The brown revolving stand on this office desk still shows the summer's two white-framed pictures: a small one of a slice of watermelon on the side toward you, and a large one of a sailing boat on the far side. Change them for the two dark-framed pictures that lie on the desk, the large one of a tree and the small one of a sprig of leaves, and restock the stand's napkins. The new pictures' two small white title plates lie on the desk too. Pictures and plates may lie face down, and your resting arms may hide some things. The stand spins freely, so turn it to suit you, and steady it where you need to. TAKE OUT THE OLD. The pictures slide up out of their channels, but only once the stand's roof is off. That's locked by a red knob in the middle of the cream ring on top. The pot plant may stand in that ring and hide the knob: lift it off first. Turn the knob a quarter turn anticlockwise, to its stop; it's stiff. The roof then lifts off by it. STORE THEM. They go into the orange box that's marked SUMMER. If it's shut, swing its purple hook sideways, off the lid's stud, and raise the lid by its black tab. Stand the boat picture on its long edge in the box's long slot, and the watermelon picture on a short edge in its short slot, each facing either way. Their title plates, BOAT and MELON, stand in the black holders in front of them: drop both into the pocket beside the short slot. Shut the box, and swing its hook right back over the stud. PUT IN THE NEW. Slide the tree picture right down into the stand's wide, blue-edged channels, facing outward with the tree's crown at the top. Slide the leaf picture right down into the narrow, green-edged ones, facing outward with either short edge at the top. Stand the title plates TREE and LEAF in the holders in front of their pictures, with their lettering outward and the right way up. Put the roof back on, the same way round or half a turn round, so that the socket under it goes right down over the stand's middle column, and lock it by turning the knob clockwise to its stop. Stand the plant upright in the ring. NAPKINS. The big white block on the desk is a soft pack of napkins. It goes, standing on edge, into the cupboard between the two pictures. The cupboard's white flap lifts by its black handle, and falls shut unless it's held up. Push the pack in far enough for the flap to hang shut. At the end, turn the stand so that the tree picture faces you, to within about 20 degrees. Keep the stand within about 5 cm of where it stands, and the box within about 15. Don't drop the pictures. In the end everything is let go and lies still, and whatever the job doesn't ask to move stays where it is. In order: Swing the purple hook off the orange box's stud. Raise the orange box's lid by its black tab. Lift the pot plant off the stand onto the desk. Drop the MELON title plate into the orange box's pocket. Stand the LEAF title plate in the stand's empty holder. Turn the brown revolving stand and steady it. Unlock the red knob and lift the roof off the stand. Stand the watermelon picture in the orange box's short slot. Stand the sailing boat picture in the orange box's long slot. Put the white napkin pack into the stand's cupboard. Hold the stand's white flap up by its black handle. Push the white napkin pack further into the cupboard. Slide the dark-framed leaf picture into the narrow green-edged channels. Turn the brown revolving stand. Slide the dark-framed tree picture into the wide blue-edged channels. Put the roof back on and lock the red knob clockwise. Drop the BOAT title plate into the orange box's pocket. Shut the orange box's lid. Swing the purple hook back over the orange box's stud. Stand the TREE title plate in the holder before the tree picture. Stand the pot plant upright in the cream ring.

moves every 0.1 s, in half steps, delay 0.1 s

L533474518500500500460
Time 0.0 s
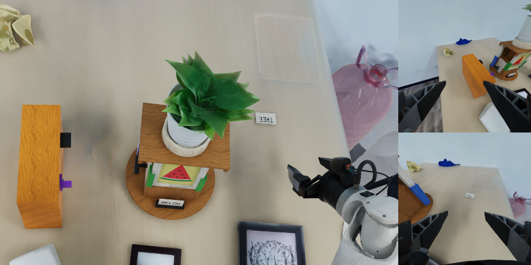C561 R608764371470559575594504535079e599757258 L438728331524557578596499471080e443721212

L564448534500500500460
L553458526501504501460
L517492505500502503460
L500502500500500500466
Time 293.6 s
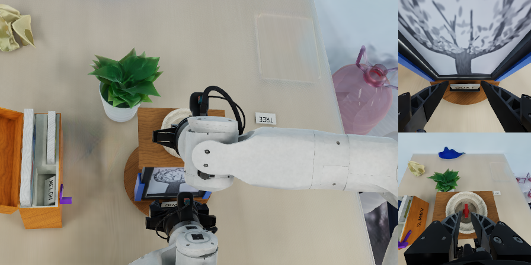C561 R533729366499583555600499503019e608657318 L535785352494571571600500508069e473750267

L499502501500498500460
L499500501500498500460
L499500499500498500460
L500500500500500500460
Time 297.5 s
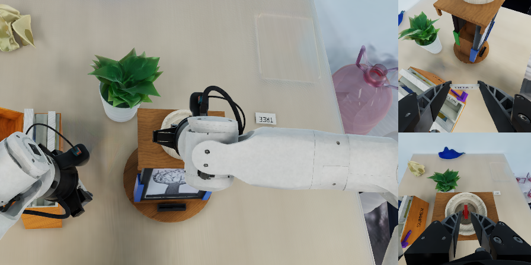C561 R533729366499583555600499503019e608657318 L483749345538588528556502417056e425693257

L480502506497514503490e500486511
L477502506499514504490e500486511
L475500506497518506490
L473502508497518506490
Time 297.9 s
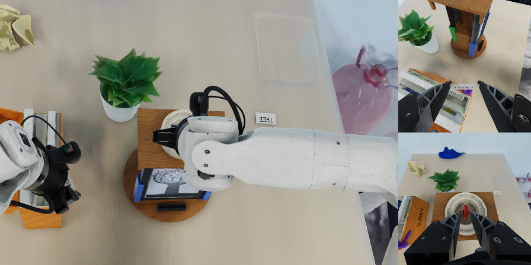C561 R533729366499583555600499503019e608657318 L479750346539590521544502410056e425692259

L479502507499516504490
L480502506499514504490
L482502505499512504490
L483502503497512503490
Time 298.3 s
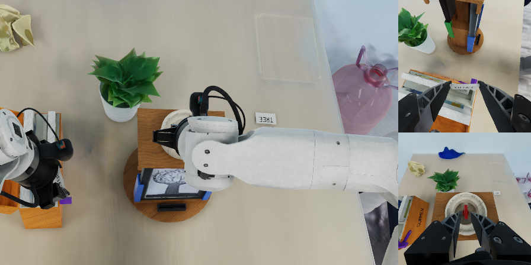C561 R533729366499583555600499503019e608657318 L475751347538591516535502406056e426692262

L485502505497510503490
L485502505500510503490
L489502503500510503490
L490502502499506501490
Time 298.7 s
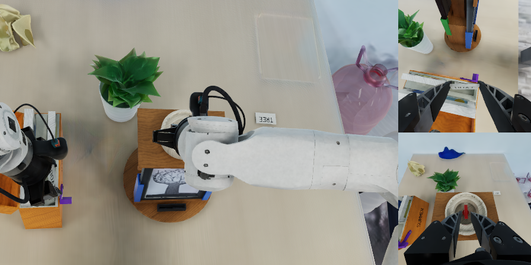C561 R533729366499583555600499503019e608657318 L471751347537592511526502403056e426691264

L492502503499506501490
L489502503499506501490
L492500503499506501490
L490500502500506503490e502486507
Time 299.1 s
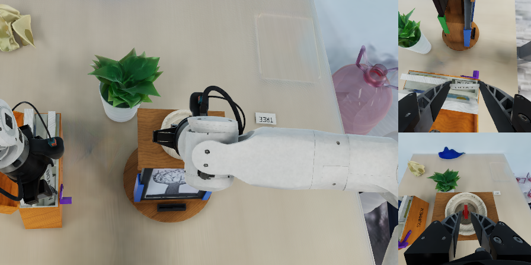C561 R533729366499583555600499503019e608657318 L470751347537593509521501402056e427691265

L490502502500506503490e502484507
L489500503500506503490
L490500502499506501490
L492502503499508501490
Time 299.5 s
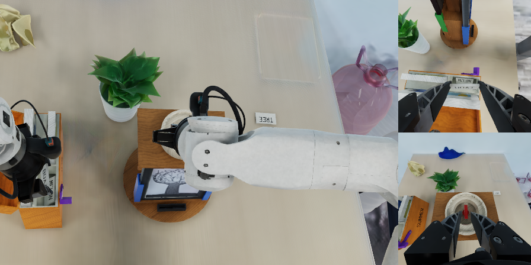C561 R533729366499583555600499503019e608657318 L468752348536593507517501401056e427690266

L490502502499506501490
L490502502499506501490
L492500503500506503490
L494500503
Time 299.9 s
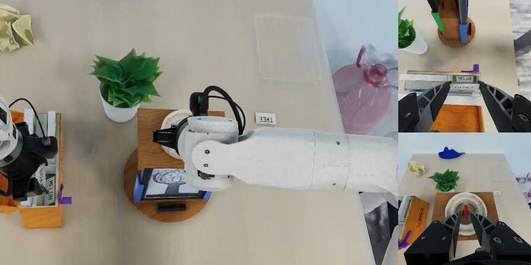C561 R533729366499583555600499503019e608657318 L466752348535594504512500401056e427689268

Le501488504
Le500488503
hold
hold
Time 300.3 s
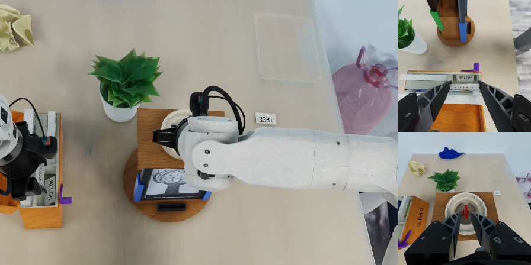C561 R533729366499583555600499503019e608657318 L466752348534594504511500401056e427688268

hold
hold
hold
hold
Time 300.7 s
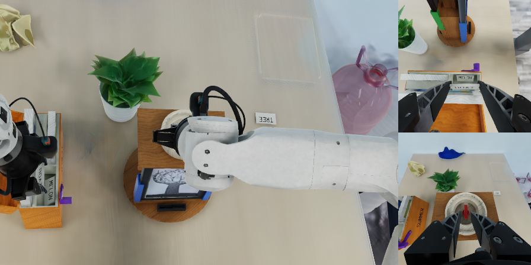C561 R533729366499583555600499503019e608657318 L466752348534594504511500401056e427688268

hold
L500508500
L500516500
L500520497
L501518499
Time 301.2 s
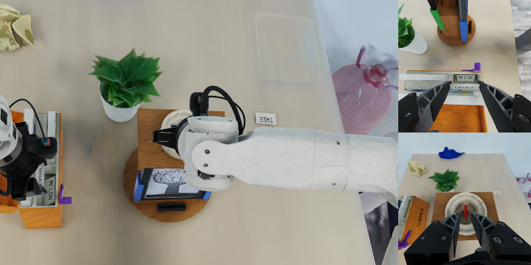C561 R533729366499583555600499503019e608657318 L465754348534594505511501401056e427688268

L501514499
L501514499
L501512499
L503510497e502490507
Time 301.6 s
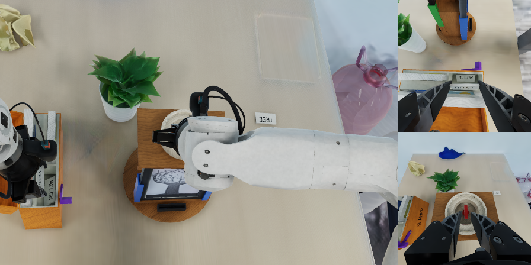C561 R533729366499583555600499503019e608657318 L465756348534594505511501401056e427689268

L504510499e502488507
L500508500499502501490
L503508500
L503508500
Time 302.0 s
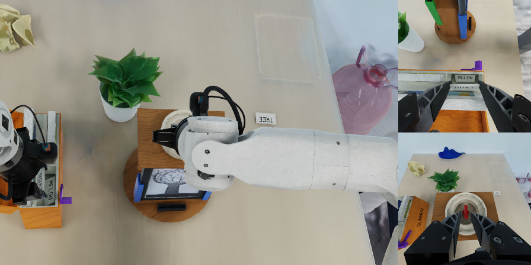C561 R533729366499583555600499503019e608657318 L465758348534594504511500401056e427688269

L501510499
L501512499
L501512499
L503510500
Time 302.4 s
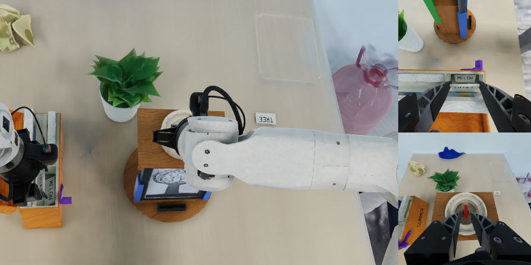C561 R533729366499583555600499503019e608657318 L465760348534594504511500401056e427688269

L503510500
L501510499
L501508499
L501504499e501492504
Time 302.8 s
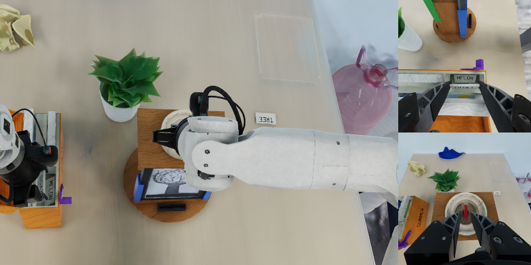C561 R533729366499583555600499503019e608657318 L465762348534594504511500401056e428688269

Le501490504
hold
hold
hold
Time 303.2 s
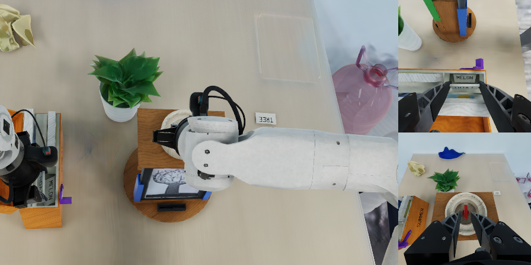C561 R533729366499583555600499503019e608657318 L465762348534594504511500401056e428687269

hold
hold
L501500501500502500514
L501500501500502500512
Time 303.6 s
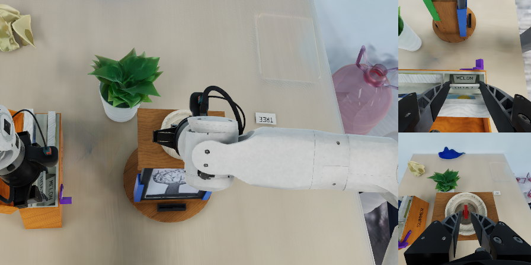C561 R533729366499583555600499503019e608657318 L466762348534594504510500401056e428687269

L500500500500500500509
hold
hold
hold
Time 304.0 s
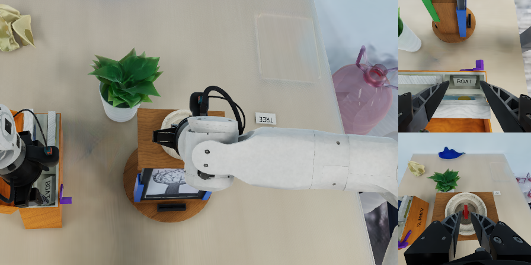C561 R533729366499583555600499503019e608657318 L466762348534594503510500400066e428687270

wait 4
L483464500500496494460
L469428501498492490460
L462428508501482482467
L469446509504476473486
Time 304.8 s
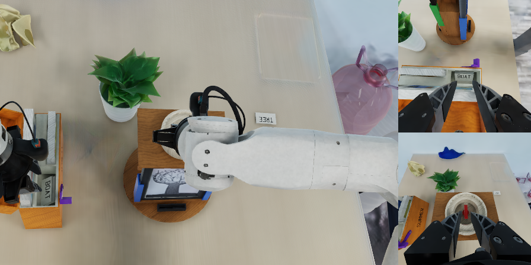C561 R533729366499583555600499503019e608657318 L462754348539592504514498401029e427686267

L469472506502472474495
L470488508501470476500
L473498508502468477500
L472500506502466480500
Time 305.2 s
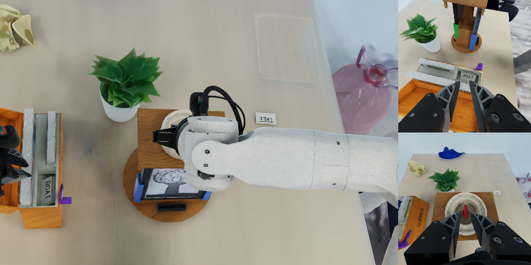C561 R533729366499583555600499503019e608657318 L457748349554583515533496406020e425686261

L475500503502466480500
L476500505501466479500
L475502503501468479500
L475502503502468480500
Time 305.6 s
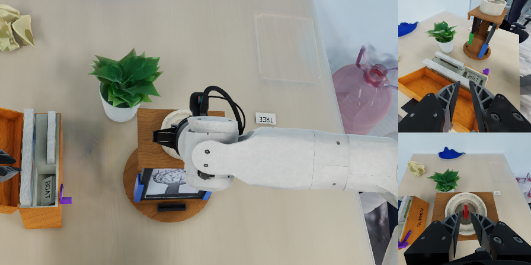C561 R533729366499583555600499503019e608657318 L453747351560574529552491415020e424687254

L475504503502466480500
L476504502501468479500
L476504502501468479500
L475504503502468480500
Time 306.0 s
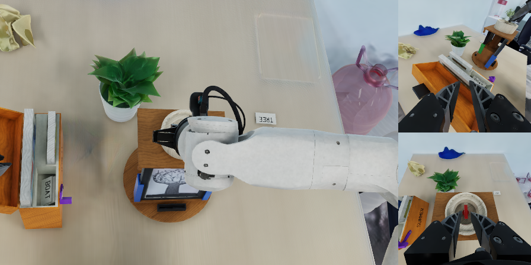C561 R533729366499583555600499503019e608657318 L447746353562562548571482432020e423687247

L476504502502468480500
L477504503501468479500
L479504502501468479500
L479504502502468480500
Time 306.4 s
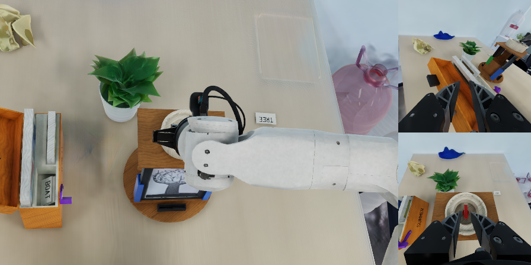C561 R533729366499583555600499503019e608657318 L442746354557552564582471450020e424687241

L477508503502468480500
L477510503502468480500
L480512503504470482500
L483512503504472484500
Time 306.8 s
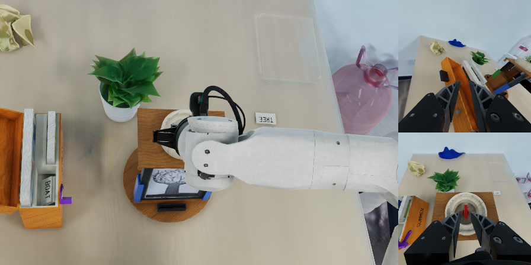C561 R533729366499583555600499503019e608657318 L437747356547542578587460470020e424686236

L489510500501480490500
L490510502501484490500
L489508503503482489500
L489512503501482490500
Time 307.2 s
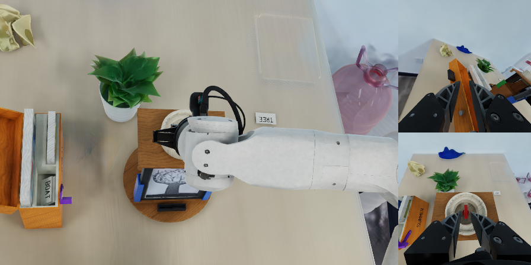C561 R533729366499583555600499503019e608657318 L434748357538537585586453481020e424686234

L493510502501486493500
L494508503503488494500
L494508503503488494500
L493510502501488493500
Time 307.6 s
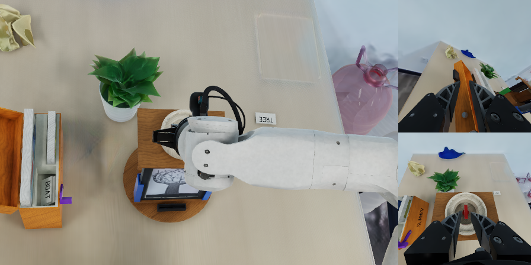C561 R533729366499583555600499503019e608657318 L432750358529533590585448491020e424686233

L496508501501488493500
L496508501501490496500
L497508503501492496500
L497506503501494496500
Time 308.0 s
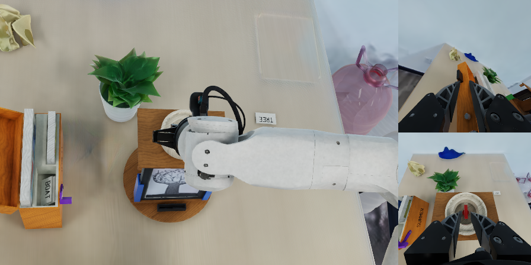C561 R533729366499583555600499503019e608657318 L430751358523531592583445498020e424686233

L500506503501494496500
L497506503501492496500
L499508504501490496500
L499506504501490496500
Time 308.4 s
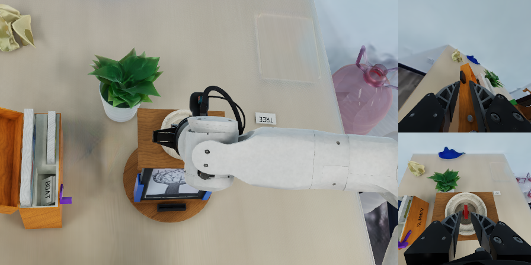C561 R533729366499583555600499503019e608657318 L428752358518529594582442502020e424686234

L500508503503492494500
L497508503503490494500
L499508504500492494500
L503504503
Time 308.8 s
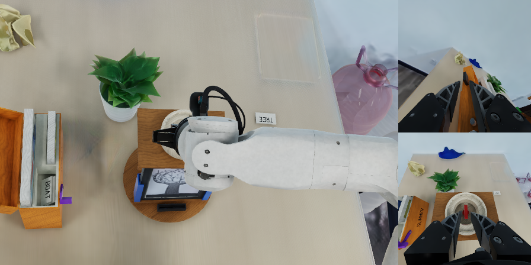C561 R533729366499583555600499503019e608657318 L427753359512527595579439507020e424687235

hold
hold
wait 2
L503502508
L503504514
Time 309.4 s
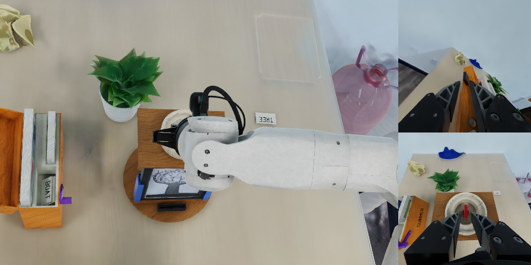C561 R533729366499583555600499503019e608657318 L427753359512527595578438508020e424687235

L502504516
L500504514
L500504514
L500502514
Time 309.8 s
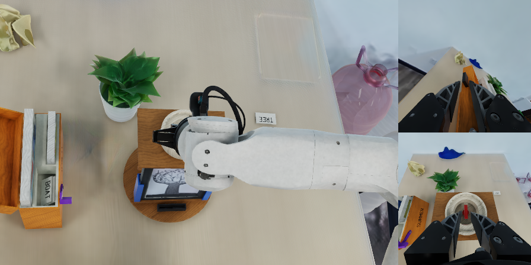C561 R533729366499583555600499503019e608657318 L428754362512527595578438508020e424687238

L500502511
L500502511
L499502510
L500502508
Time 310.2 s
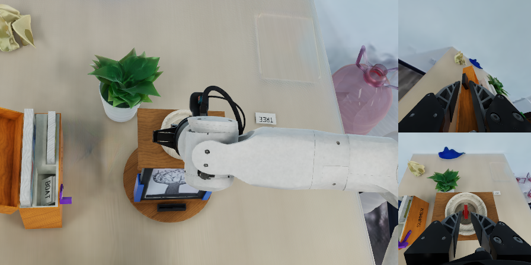C561 R533729366499583555600499503019e608657318 L429755364512527595578438508020e424688240

L500500508
L500500508
L499500510
L500502511
